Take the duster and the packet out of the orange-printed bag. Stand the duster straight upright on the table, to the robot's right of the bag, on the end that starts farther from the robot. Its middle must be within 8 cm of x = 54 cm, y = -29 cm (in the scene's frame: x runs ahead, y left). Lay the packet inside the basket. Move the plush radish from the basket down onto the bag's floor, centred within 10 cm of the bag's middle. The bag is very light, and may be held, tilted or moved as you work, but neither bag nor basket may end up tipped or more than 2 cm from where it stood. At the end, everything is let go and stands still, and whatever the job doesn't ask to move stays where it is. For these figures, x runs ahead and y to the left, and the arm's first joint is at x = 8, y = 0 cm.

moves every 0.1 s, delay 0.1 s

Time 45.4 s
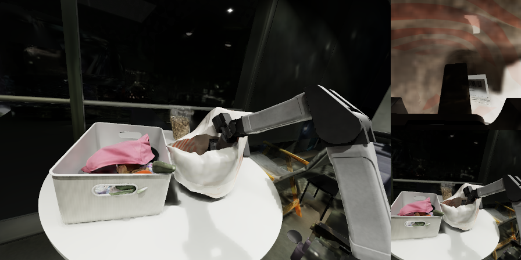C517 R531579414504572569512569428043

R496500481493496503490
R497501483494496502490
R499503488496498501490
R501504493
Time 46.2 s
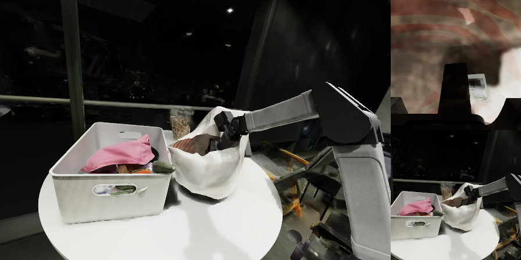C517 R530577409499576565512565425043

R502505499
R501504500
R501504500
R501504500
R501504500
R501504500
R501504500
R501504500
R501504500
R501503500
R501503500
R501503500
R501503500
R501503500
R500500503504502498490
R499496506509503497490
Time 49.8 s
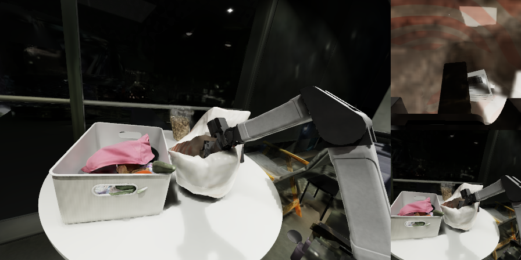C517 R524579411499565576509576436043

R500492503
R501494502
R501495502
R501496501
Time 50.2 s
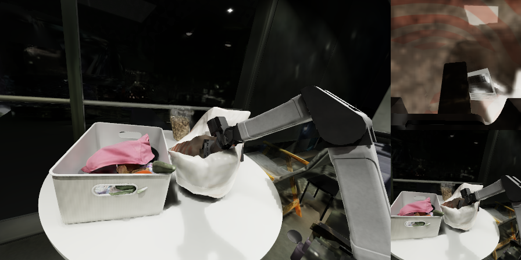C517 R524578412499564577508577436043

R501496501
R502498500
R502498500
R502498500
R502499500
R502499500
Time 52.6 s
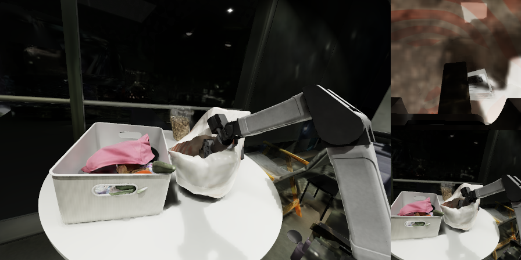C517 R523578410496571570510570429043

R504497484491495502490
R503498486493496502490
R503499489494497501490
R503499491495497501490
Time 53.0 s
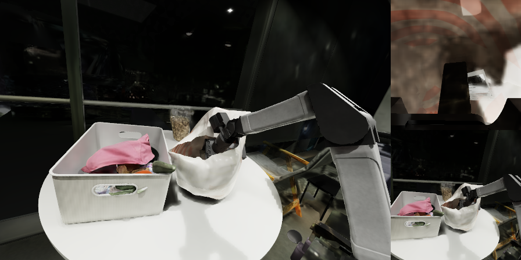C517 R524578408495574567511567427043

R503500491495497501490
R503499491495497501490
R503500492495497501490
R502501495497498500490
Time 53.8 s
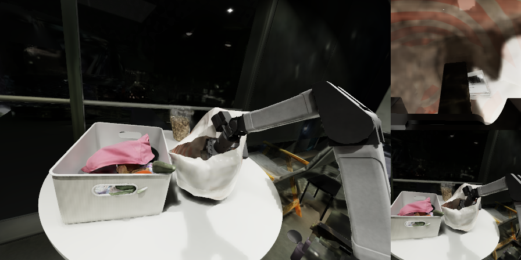C517 R525577406492577564511564424043

hold
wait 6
R498500502504500497490
R496498505509499493490
R492496509512498496490
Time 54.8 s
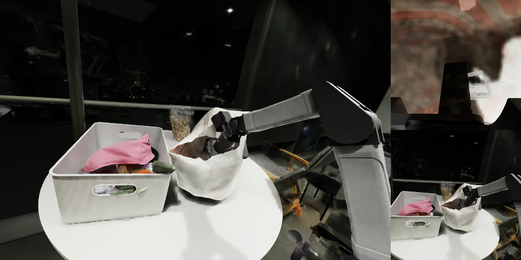C517 R525577406492577564513564424043

R488494512515497499490
R484496513514494501490
R482498513513491501490
R482502509510491498490
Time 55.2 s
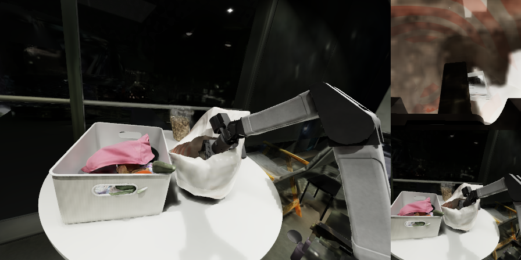C517 R522578406491572568519569430043

R483509505508490497490
R486512503505493497490
R489513502503495498490
R492514503502498500490
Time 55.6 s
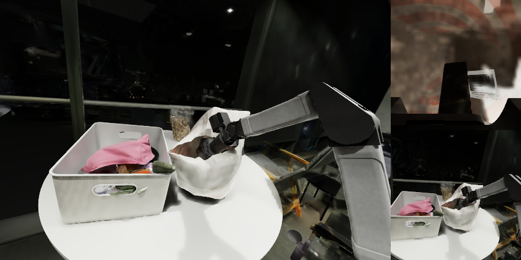C517 R520576407487568572526572436044

R493514504
R493514504
R493514503
R494514502
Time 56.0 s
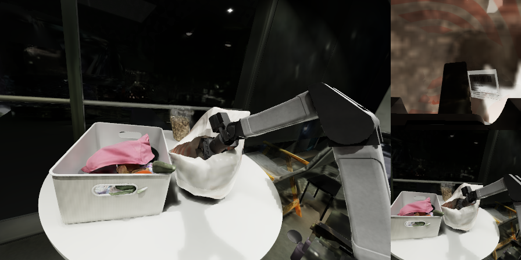C517 R519576408487567573526573437044

R496512501
R498505501
hold
hold
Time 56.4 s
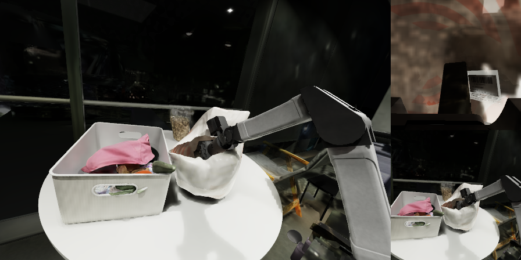C517 R518580408486567573527574438044

hold
hold
R502501493496496498490
R503502486491493497490
R505500482490488494490
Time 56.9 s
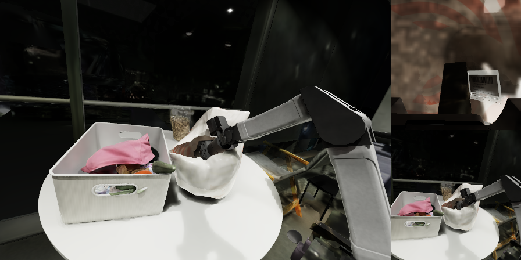C517 R517580408485567573527573438044

R508499478489484492490
R509499473489480489490
R510499468489477486490
R511501462489474483490
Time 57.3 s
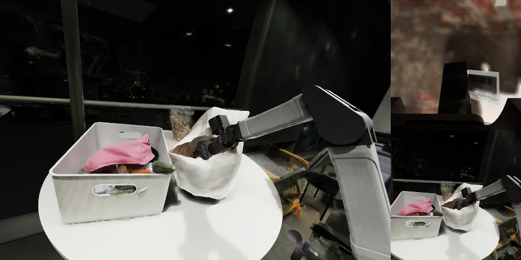C517 R517580406480570569539570441044

R513502460488474481490
R512498462487477483490
R512495466486481486490
R512495470487487490490
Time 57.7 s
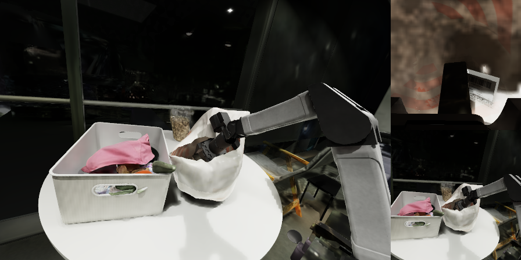C517 R517580400476575562560562449044

R512497475488492493490
R512497479490495495490
R512497481491497496490
R512497482491498496490
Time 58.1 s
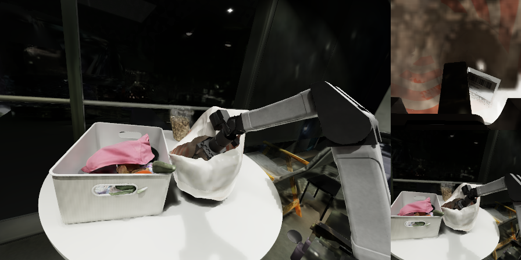C517 R517580398475578558567557453044

R512497483491499497490
R511497484492499497490
R510499487493500497490
R508500490495500497490
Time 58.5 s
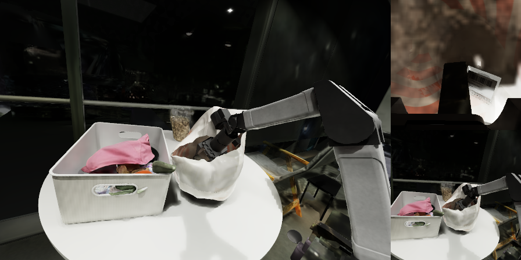C517 R518579396474580554568555451044

R506501494497500497490
R504501496
R503501499
R502501500
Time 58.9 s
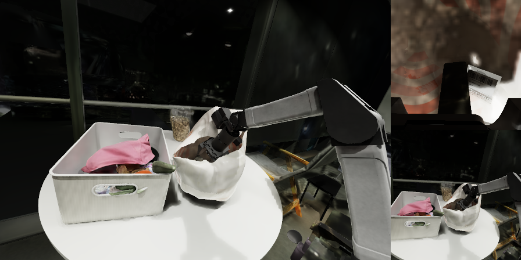C517 R520579394475582551569552450044

R501502501
R501502501
R501501501
R501502501
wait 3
R503502498499500499490
R507502495498500498490
R510502492497499497490
R513502490496499497490
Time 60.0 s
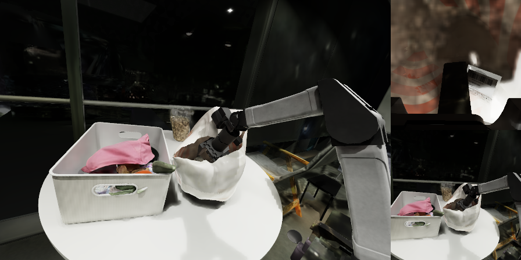C517 R520578393475583550570551450044

R514502488494499495490
R513503487493499495490
R510503486491498494490
R508503485490497493490
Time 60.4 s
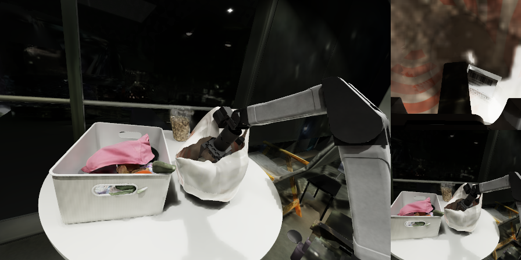C517 R522578391478585547572547449044

R506503484489497494490
R503504487490496495490
R498504491490497497490
R495505492489497499490
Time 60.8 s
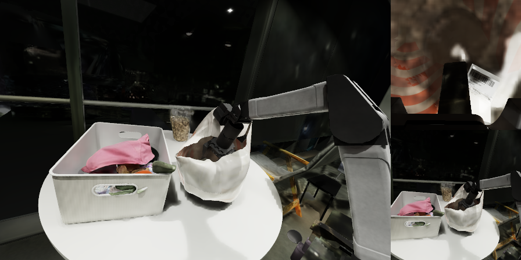C517 R526576386483591539576537447044

R493506495490498501490
R492507495490499502490
R494509497492499502490
R495511499494500502490
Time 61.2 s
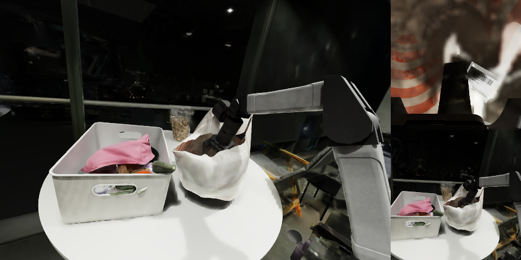C517 R525573384483593532578532446044

R495513501496500502490
R495513502496500501490
R495513503497500501490
R495513503497500501490
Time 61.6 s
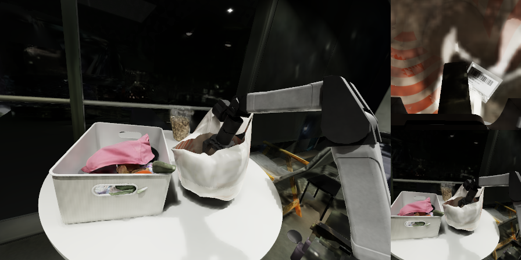C517 R525573384483594530578531446044

R496513502
R497513501
R498512500
R500511498
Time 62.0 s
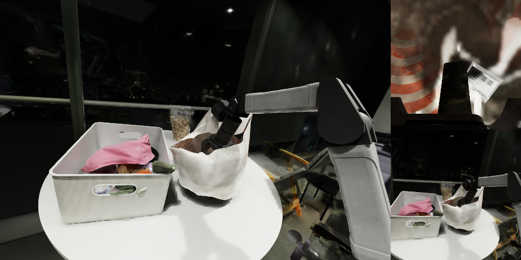C517 R523574385482594530578533446044

R502509496497501500490
R504507495497501499490
R504507495497501498490
R504507495497501498490
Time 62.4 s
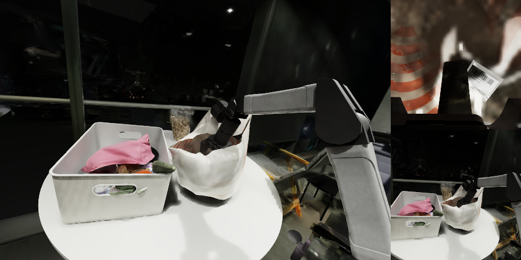C517 R522574386480593530577534446044

R504507495497501498490
R504507495497501499490
R504506495497501498490
R504506495498500498490
R505504496
R505504496
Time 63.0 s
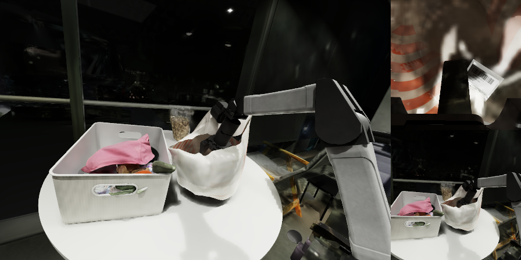C517 R522575386480593530577534446044

R505504496498500498490
R505503496498500498490
R505503496
R505503496
R505503496
R505503496
R505503496
R505503497
R505503497
R503504499502500499490
R501505502505501500490
R501506502507501501490
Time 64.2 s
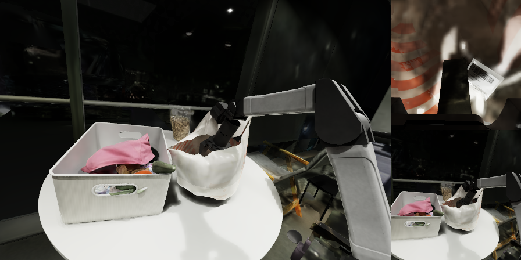C517 R522576386479593530577535446044

R502503501508501501490
R501501500509500500490
R501501499509500500490
R502499501507501498490
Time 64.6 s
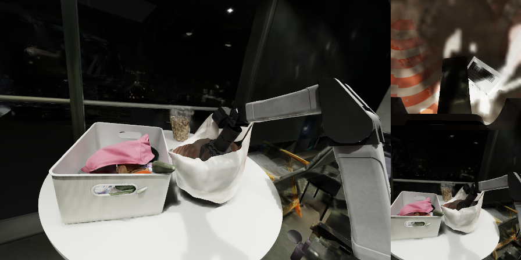C517 R522579385476591534575540447044

R503499504506501497490
R505498508506502497490
R507498510506503496490
R509498512506503496490
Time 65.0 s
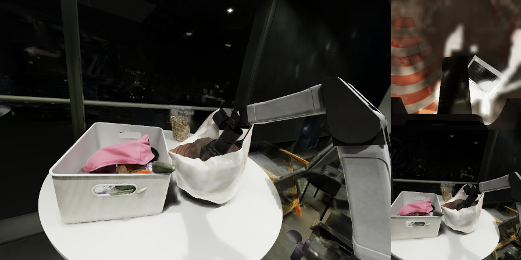C517 R522579384475590536575542448044

R510498513506504496490
R512498515506505496490
R514499516506505496490
R514499516506505496490
R513499515506505496490
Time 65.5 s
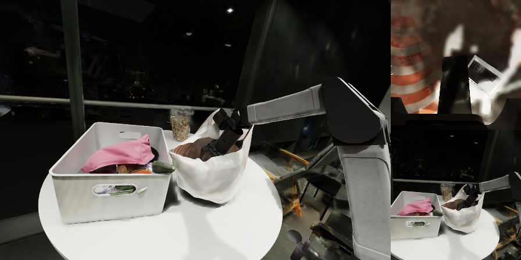C517 R523580385475590536574542448044

R511499513506504495490
R510498512506504495490
R510498512506504495490
R510498512506504495490
R509498513506504495490
R509498513506504495490
R509498513506504495490
R509497513507504496490
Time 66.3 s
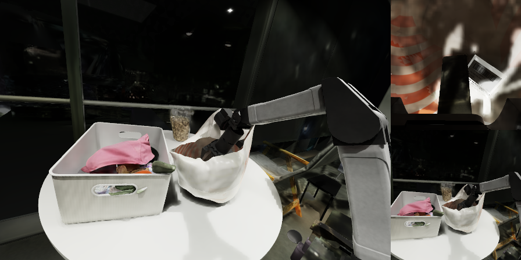C517 R523580385475590536574542447044

R509498512506503496490
R508498511505503496490
R508497511505503496490
R507497510505503496490
